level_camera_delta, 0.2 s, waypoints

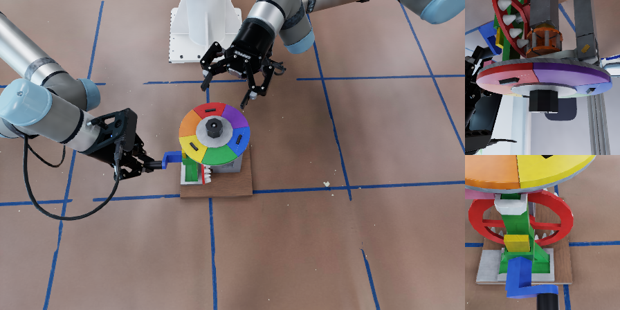R -179 680 294, 51 86 1, 4 -1 -100, 23. L -1 499 365, -45 25 -86, 89 0 -46, 87. Camera 804, 4 90 43, 100 -4 0

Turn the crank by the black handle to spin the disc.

R502530491502501501478 L500500500501501499499
